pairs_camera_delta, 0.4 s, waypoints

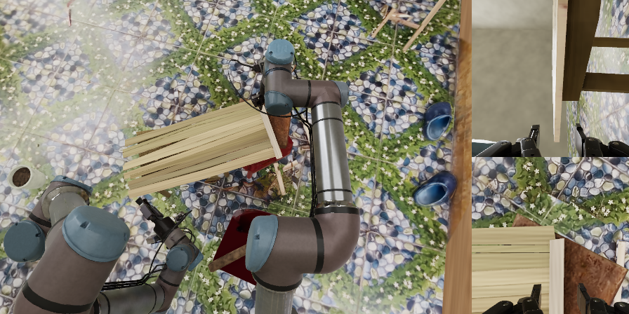R 120 -204 951, 0 27 96, 96 -27 8, 44. L -367 175 943, -71 -68 19, 0 27 96, 43. Camera 959, 0 -27 -96

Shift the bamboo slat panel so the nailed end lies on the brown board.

R: position x=+9 y=+5 z=-48 rotation rx=+0.1 ry=+0.0 rz=+0.1 | L: position x=+2 y=-12 z=-53 rotation rx=+0.0 ry=+0.1 rz=+0.0 grip=+1
